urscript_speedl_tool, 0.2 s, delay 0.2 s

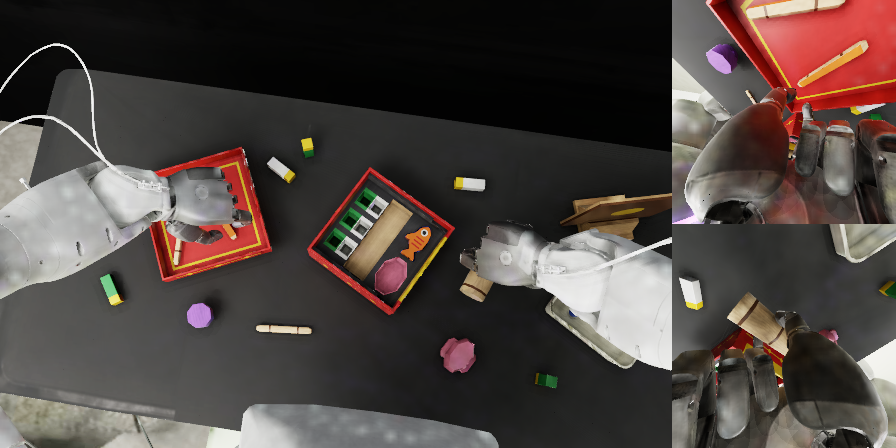R 255 950 126, 13 97 22, 86 0 -50, 37, tips -51 -72 197, -49 -119 198, -26 -77 96, -8 -80 90, 10 -87 79. L -179 955 176, 8 99 -11, 83 0 56, 21, tips -45 81 192, -44 109 192, -25 79 99, -6 81 93, 14 87 84. Camera 1030, 0 98 19, 100 0 0

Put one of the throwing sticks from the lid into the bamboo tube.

speedl(in_tool([0.015, 0.003, -0.057, 0.00, 0.00, 0.00]), a=5) # right
rq_move(255) # right
set_thumb([0.000, 0.000, 0.000]) # right
set_index([0.000, 0.000, 0.000]) # right
set_middle([0.000, 0.000, 0.000]) # right
set_ring([0.000, 0.000, 0.000]) # right
set_little([0.000, 0.000, 0.000]) # right
speedl(in_tool([0.000, 0.000, 0.000, 0.00, 0.00, 0.00]), a=5) # left
rq_move(197) # left
set_thumb([0.000, 0.000, 0.000]) # left
set_index([0.000, 0.000, 0.000]) # left
set_middle([0.000, 0.000, 0.000]) # left
set_ring([0.000, 0.000, 0.000]) # left
set_little([0.000, 0.000, 0.000]) # left
